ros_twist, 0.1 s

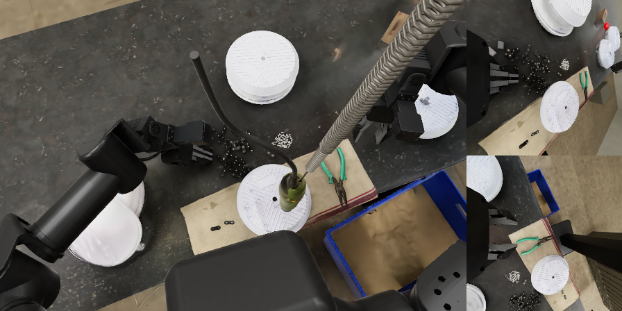R 326 -373 109, -32 21 -92, 35 93 9, 45. L 405 0 20, -17 -57 -81, -95 30 -1, 7. Camera 132 2 953, 26 -7 -96, -27 -96 0

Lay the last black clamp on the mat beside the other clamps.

right_twist: {linear: {x: 0.000, y: 0.000, z: 0.000}, angular: {x: 0.00, y: 0.00, z: 0.00}}
right_gripper: {position: 0.045}
left_twist: {linear: {x: -0.024, y: 0.005, z: 0.108}, angular: {x: 0.00, y: 0.00, z: 0.00}}
left_gripper: {position: 0.000}
